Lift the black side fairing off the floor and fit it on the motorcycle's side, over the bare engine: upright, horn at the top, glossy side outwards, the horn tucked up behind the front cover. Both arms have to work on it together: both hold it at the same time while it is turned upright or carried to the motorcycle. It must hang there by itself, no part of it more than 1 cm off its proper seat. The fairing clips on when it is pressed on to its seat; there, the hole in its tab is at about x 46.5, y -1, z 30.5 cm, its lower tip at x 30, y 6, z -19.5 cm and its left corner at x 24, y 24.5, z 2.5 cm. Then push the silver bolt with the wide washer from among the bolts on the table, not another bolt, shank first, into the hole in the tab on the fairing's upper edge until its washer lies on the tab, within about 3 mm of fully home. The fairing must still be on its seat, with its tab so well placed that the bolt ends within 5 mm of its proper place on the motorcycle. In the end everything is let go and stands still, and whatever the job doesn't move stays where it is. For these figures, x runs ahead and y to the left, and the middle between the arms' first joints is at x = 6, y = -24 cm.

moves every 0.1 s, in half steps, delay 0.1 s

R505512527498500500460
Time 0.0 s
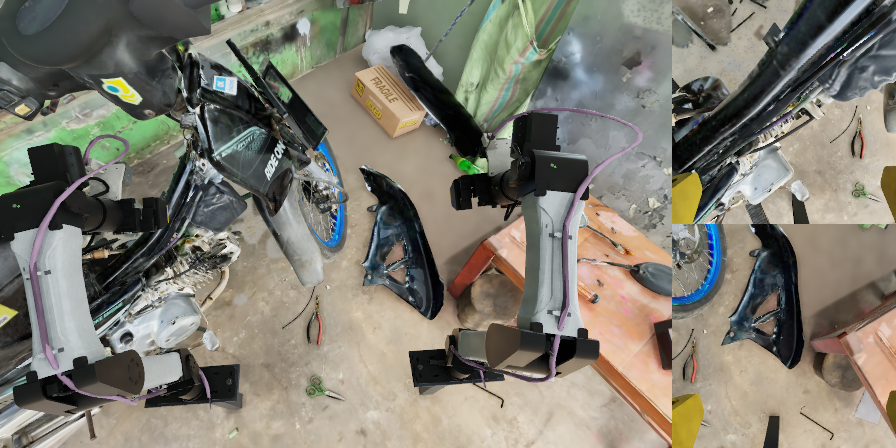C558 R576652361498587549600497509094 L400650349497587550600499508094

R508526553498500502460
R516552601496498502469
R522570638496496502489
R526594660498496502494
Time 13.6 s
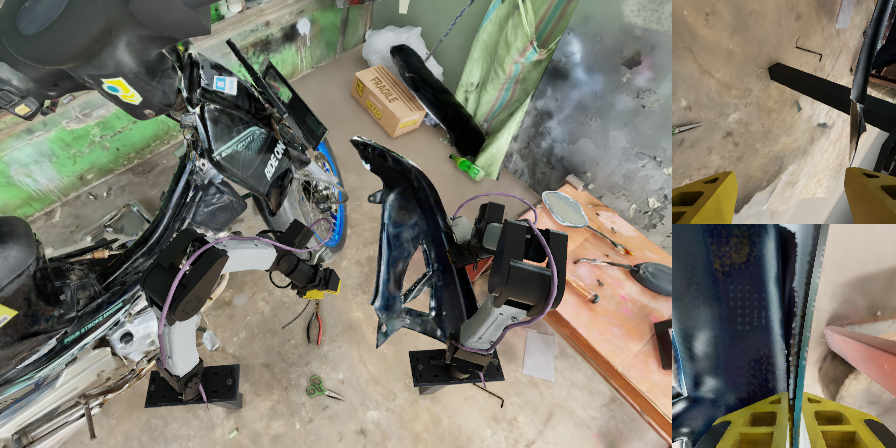C558 R584733366487594531594502533003 L499726338568570478570429493056

R482420468515490524498 L614416572516498450500
R478434479516492522498 L583430552511500461500
R477446487514492522498 L564442536508500469500
R474458499514494520498 L543464515503502478500
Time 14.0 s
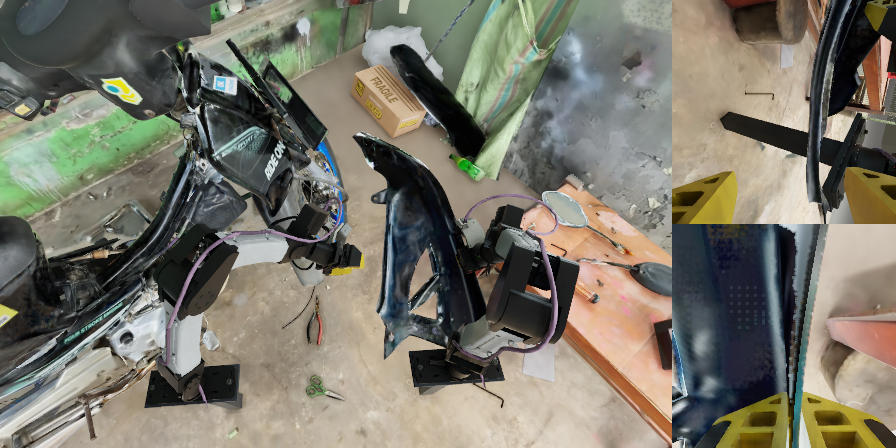C558 R585724359484593531594504535003 L514716351582555487554417486056

R475466509514494520498 L528480501500504486500
R478466518516496516498 L519490494497506492500
R479466522518498516498 L517494494497506494500
R481464524520498516498 L515494494497506494500
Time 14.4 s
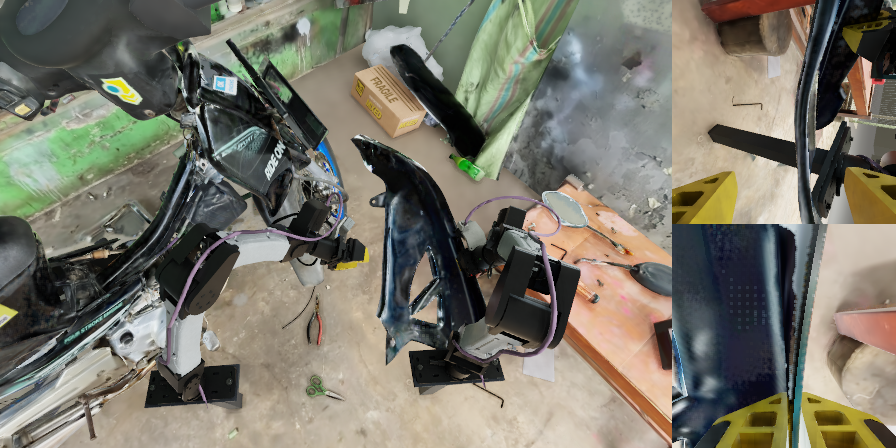C558 R585724357481594529593507537003 L517713353585551489550414485056

R481464524520498516498 L515496492497506494500
R481468522518498514498 L511496491498504496500
R484476518515498512498 L509496495
R486486514509498511498 L504494498
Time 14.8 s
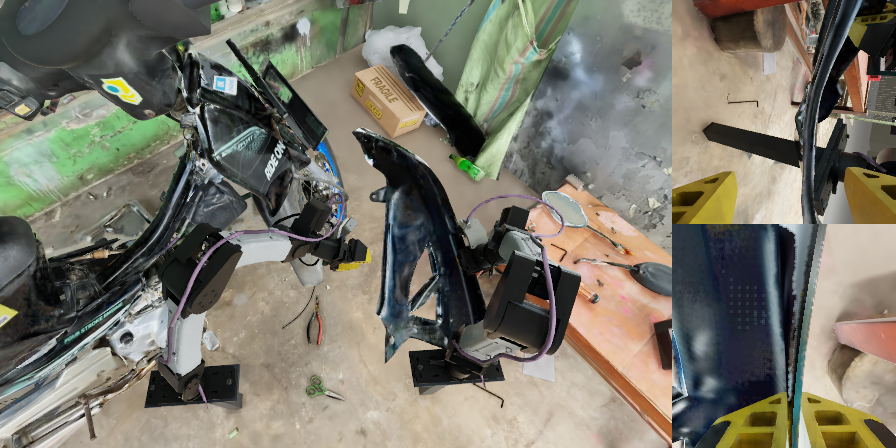C558 R584721358479592534593508537003 L518713351586550487548413486056

R491492511505498509498 L502496502
R495494509
R499496508
R501498506
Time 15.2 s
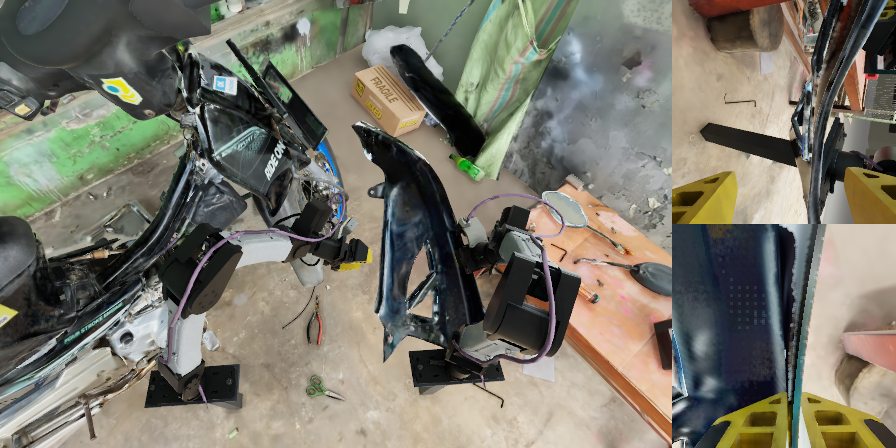C558 R582720359474590536592511538003 L519712351586549486547413485056

R503498506
R504500504
R504500504
hold
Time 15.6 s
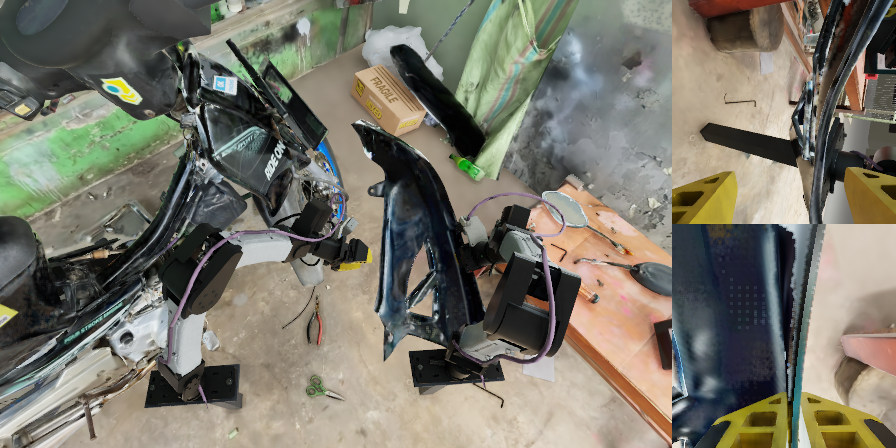C558 R582719359474589537592510538003 L519712351586549486547413485056

hold
hold
hold
hold
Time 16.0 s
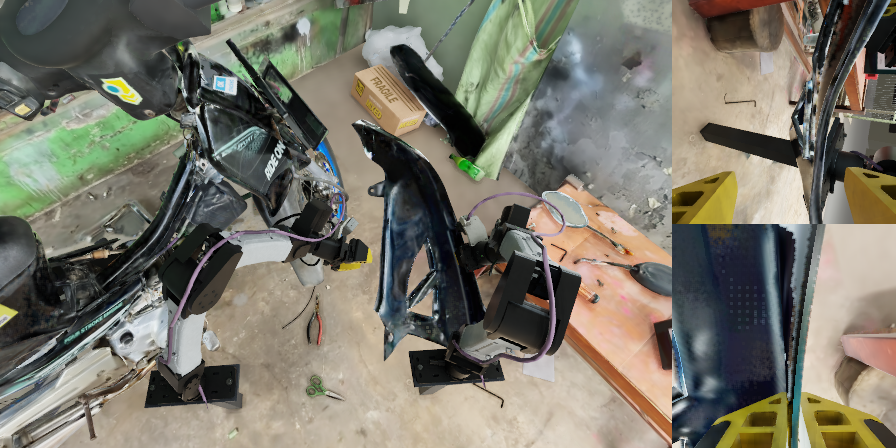C558 R582719360474589537592511538003 L519712351586549486547413485056

hold
L513496495498498500494
L527492489496496500494
L548494483496496500500
L561496481496494500500
L558508489498494502480
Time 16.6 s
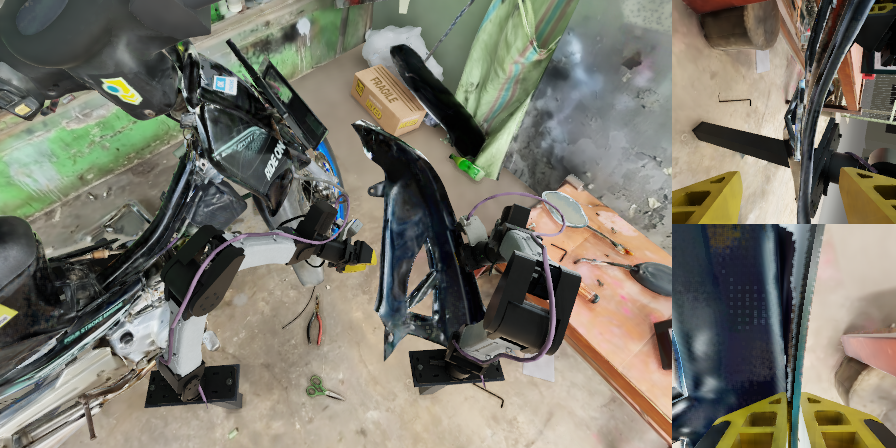C558 R582719360474589536592511538003 L523711349586548486547412487051

L547520497498492502480
L532522506500492502489
L521518509500494502500
L513510508502496500493
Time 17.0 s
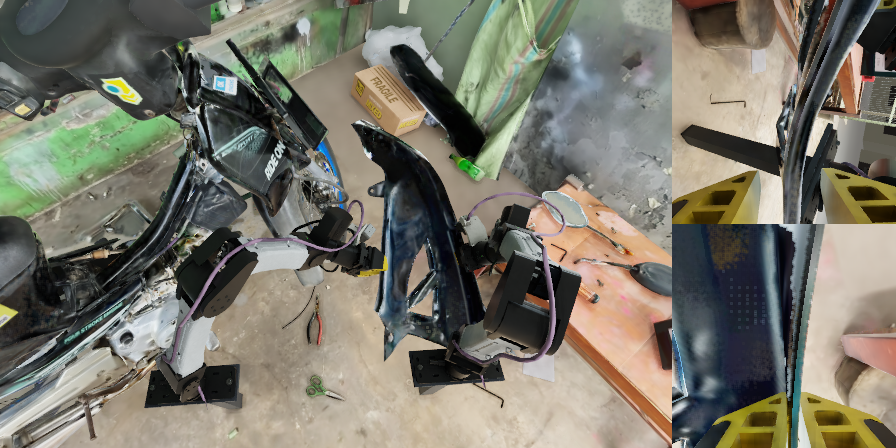C558 R582719360474589536592511538003 L530713347586549486547413489031

L511502507502496500493
L508502503502498500472
L506502503502498500475
L504506502502498502491
